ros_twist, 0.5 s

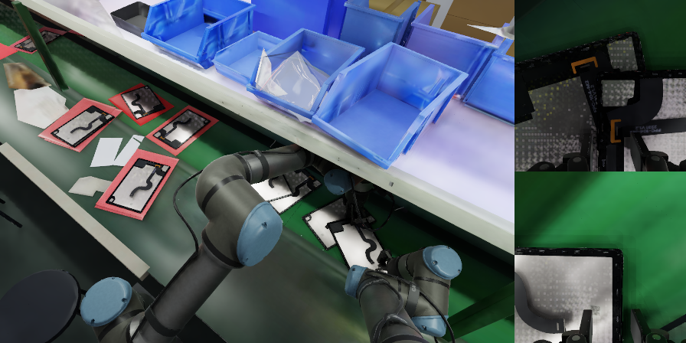R 559 -238 13, 14 18 -97, -61 -76 -23, 36. L 696 -66 8, -11 -14 -98, -61 -77 18, 36. Camera 51 -115 975, 50 37 -78, 59 -80 0

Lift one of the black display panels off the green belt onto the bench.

right_twist: {linear: {x: 0.002, y: 0.000, z: -0.001}, angular: {x: 0.00, y: -0.01, z: 0.00}}
right_gripper: {position: 0.018}
left_twist: {linear: {x: 0.000, y: 0.000, z: 0.000}, angular: {x: 0.00, y: 0.00, z: 0.00}}
left_gripper: {position: 0.022}
